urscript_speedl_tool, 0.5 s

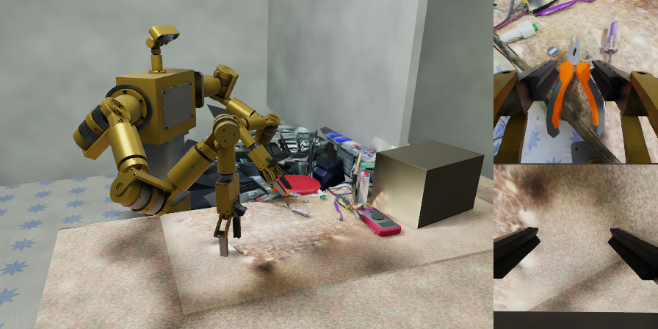R -47 642 1036, 4 100 0, -32 1 -95, 91. L 170 698 1590, 61 73 -33, -48 0 -88, 47. Camera 755, 0 34 94, 100 0 0

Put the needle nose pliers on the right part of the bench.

speedl(in_tool([0.000, 0.000, 0.000, 0.00, 0.00, 0.00]), a=5) # right
rq_move(0) # right
speedl(in_tool([0.115, 0.311, -0.030, -0.51, 0.00, 0.53]), a=5) # left
rq_move(247) # left
